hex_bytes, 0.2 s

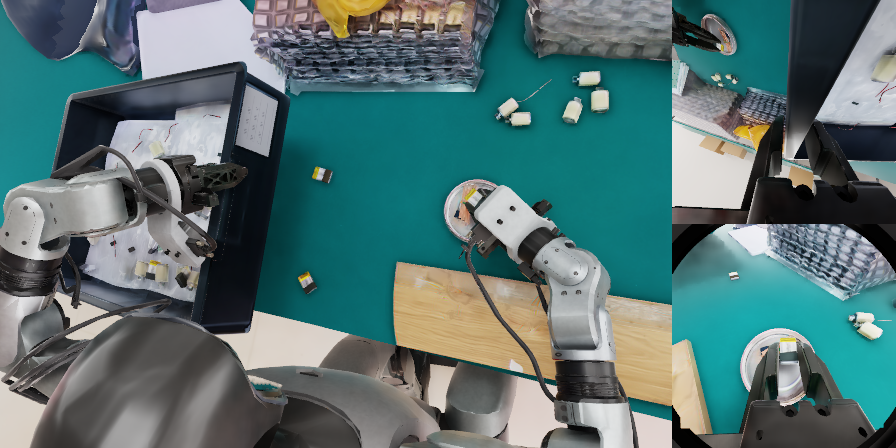R -44 672 123, -62 47 63, 71 1 70, 18. L -316 484 144, 31 88 37, -95 27 17, 20. Camera 703, -35 93 14, 94 35 0

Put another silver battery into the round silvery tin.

8057F97FA7F48027FDDAD800800800800800800FFF
